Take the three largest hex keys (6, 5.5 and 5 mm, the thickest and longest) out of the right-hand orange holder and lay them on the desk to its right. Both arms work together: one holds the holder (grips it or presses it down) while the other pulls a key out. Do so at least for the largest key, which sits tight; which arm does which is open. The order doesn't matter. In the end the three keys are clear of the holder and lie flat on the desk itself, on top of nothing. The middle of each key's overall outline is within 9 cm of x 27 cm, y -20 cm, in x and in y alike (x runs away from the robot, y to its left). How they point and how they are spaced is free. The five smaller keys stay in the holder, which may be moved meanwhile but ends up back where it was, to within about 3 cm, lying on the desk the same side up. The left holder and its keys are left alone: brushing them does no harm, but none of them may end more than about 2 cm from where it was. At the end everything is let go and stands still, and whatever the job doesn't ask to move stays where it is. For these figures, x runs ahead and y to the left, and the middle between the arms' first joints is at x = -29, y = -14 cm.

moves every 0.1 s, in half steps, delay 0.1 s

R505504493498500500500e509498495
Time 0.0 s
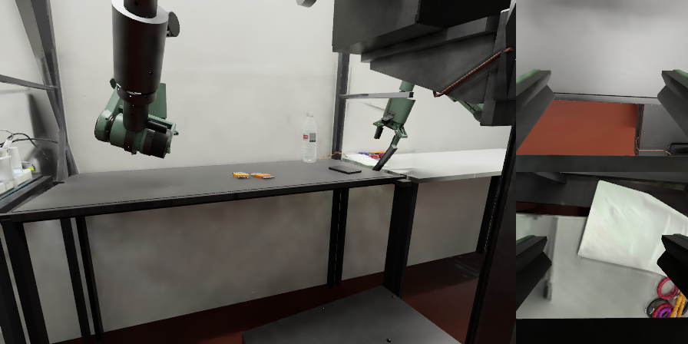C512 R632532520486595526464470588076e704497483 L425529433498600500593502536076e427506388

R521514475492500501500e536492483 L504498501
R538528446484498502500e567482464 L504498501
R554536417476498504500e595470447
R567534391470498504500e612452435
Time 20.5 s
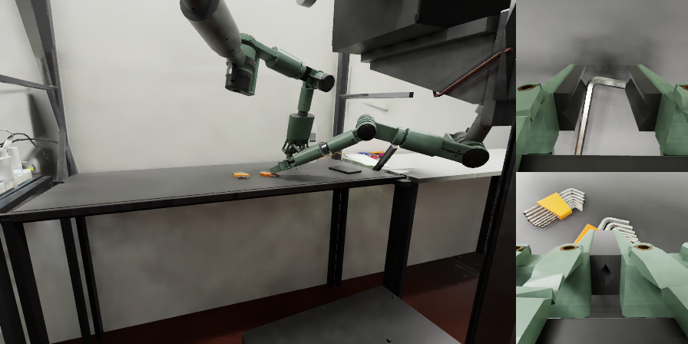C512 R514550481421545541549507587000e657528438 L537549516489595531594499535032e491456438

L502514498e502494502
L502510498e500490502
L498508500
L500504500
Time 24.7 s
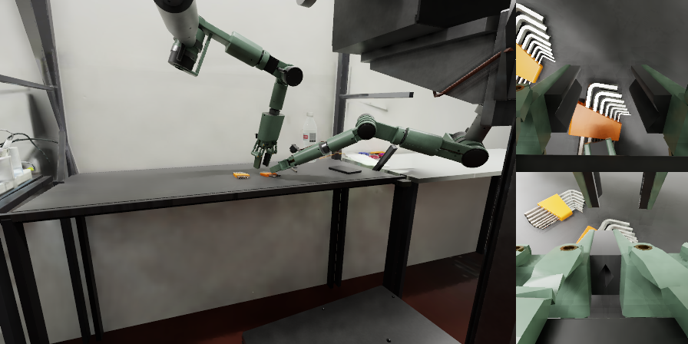C512 R514549481421545541549507587000e657528438 L504548492478596519566500576039e458443441

R494500503
R494500501
R496498501
R498500500
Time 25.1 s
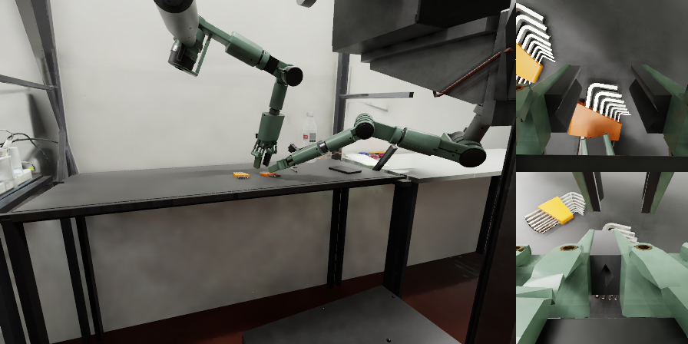C512 R513549481421545541549507587000e656527438 L504548492478596519566500576039e458443441

R498502502
R496502503
R496502503
R496504501
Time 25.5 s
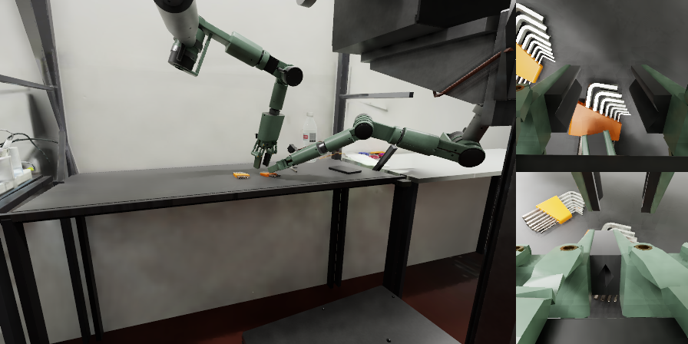C512 R512550482421545541549507587000e655527439 L504548492478596519566500576039e458443441

R496504501
Re498498512
R500502500e500498514
R500504502
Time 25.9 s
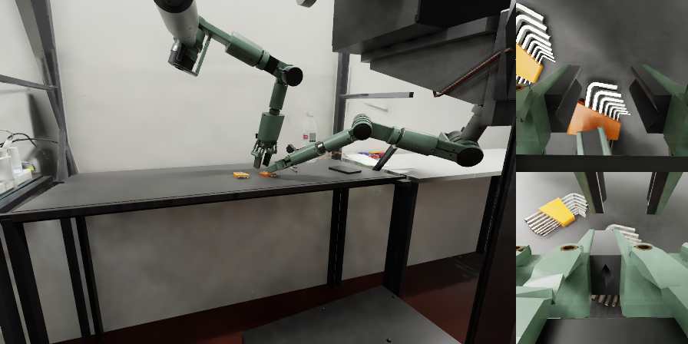C512 R511550482420545540549508587000e655527439 L504548492478596519566500576039e458443441

R500504502
hold
hold
hold
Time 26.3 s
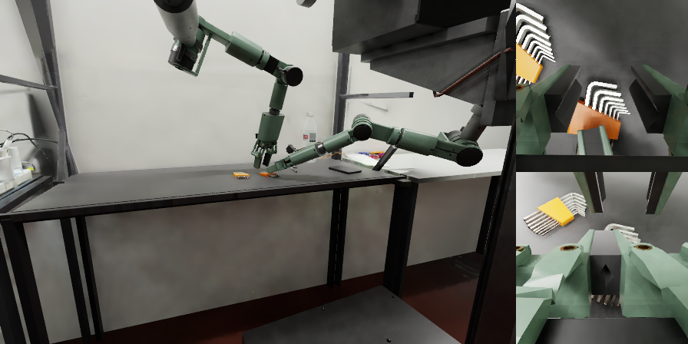C512 R511550482420545541549508587000e655527440 L504548492478596519566500576039e458443441

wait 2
L498504498e498498500
L497514494500496498500e500498500
L499514494500494498500e502498500
L500506498e502500500
hold
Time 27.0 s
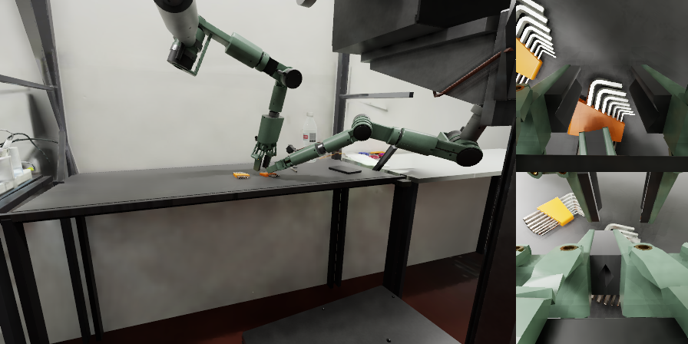C512 R511550482420545541549508587000e655527440 L503550491478596519564499577039e458442441

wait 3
L500506500e504500501
L500514500e508500501
L500516502502498502500e510500502
L500508500e508500501
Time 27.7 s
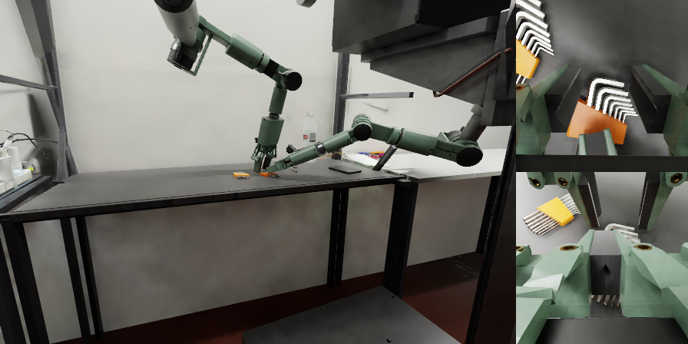C512 R511550482420545541549508587000e655527440 L504552491478596519564499577039e459442442

hold
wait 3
L498500502e500498500
L496500503e500494500
L496498503e500494500
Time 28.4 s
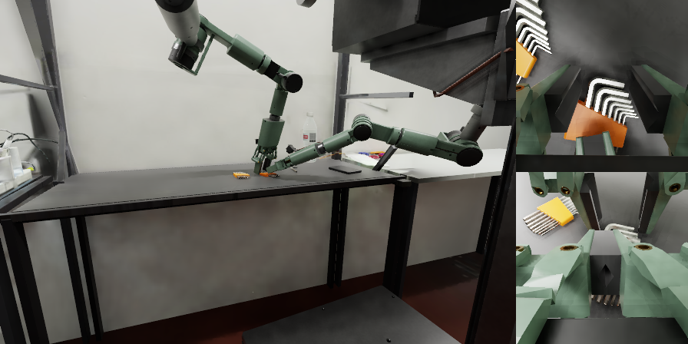C512 R511550482420545541549508587000e655527440 L504553491478596519563499578039e460442442

Le500496500
hold
hold
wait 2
R504510499 L500502500498502500478
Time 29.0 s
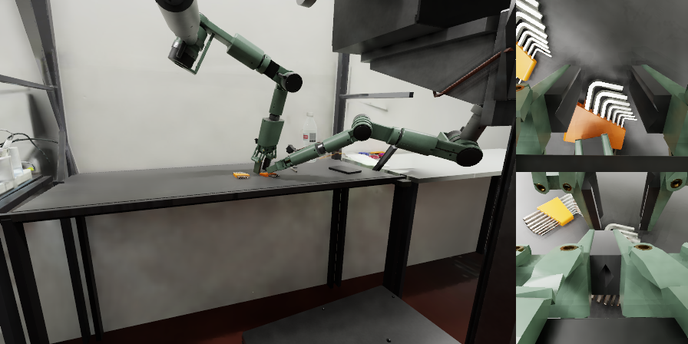C512 R511550482420545541549508587000e655527440 L503553492478596519563499578039e460441442

R506516499 L500500500498502500478
R504510499 L500500500500500500487
R502504500 L500500500500500500488
R502504500 L500500500500500500488
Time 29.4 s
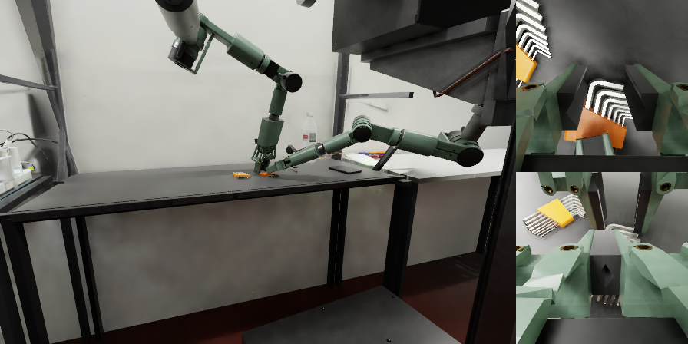C512 R511550482420543541548508587000e655527440 L503553492478596519563500577030e460441442

R502506500 L500500500500500500488
R502504500 L500498502
R502504500 L499496504
R502504500 L495496509
R502504500 L490496512
R502504502 L488498514
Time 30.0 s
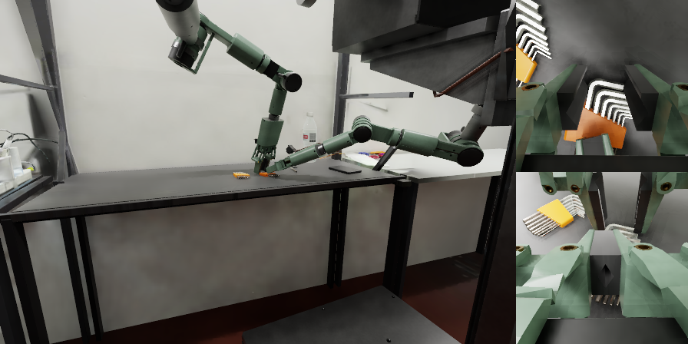C512 R511550482419543541548508587000e655527440 L503553492478596518563500577030e460441442

R502504500 L485498518
R502504500 L485498520
R502504502 L485498518
R502504500 L483498519
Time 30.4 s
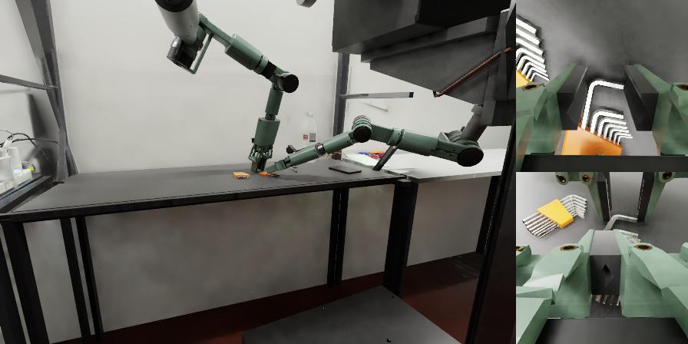C512 R511550482420543541548508587000e655527440 L500553496478596518563500577030e459441442

R502504500 L483498519
R502504500 L485498518
R502504500 L485498518
R502504500 L489498510
